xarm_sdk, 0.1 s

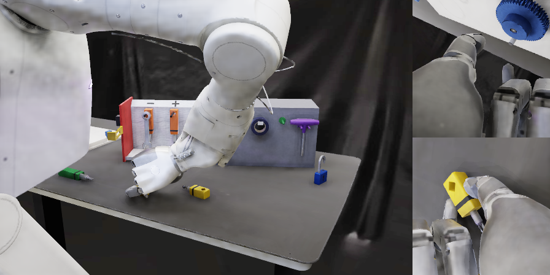R 251 -152 16, 49 69 -54, 79 -61 -6, 20, tips -41 -86 194, -40 -113 194, -23 -77 97, -3 -80 91, 15 -86 82. L 541 435 65, 31 -55 -78, 87 48 0, 41, tips -46 74 199, -44 123 199, -20 77 100, 0 78 93, 19 82 85. Camera -416 -695 397, 84 46 -29, 48 -87 0
right.set_servo_cartesian([250.9, -152.4, 16.5, -173.6, -57.4, 47.0])
right.set_gripper_position(182)
right.move_thumb(-41.5, -85.9, 194.3)
right.move_index(-39.6, -113.1, 194.3)
right.move_middle(-23.0, -77.4, 97.4)
right.move_ring(-2.8, -79.7, 90.9)
right.move_little(15.0, -86.4, 81.6)
left.set_servo_cartesian([541.4, 435.1, 64.9, 179.8, 38.8, 118.8])
left.set_gripper_position(361)
left.move_thumb(-45.7, 74.0, 199.1)
left.move_index(-43.8, 123.0, 198.9)
left.move_middle(-20.3, 76.6, 99.8)
left.move_ring(0.1, 78.4, 93.4)
left.move_little(19.3, 82.4, 85.1)

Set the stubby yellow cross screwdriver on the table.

right.set_servo_cartesian([250.5, -152.1, 15.0, -173.5, -57.3, 46.9])
right.set_gripper_position(0)
right.move_middle(-22.9, -77.3, 97.5)
right.move_little(14.9, -86.5, 81.5)
left.set_servo_cartesian([541.3, 435.0, 64.7, 179.7, 38.6, 118.7])
left.set_gripper_position(387)
left.move_thumb(-45.6, 74.2, 199.1)
left.move_index(-43.8, 122.8, 198.9)
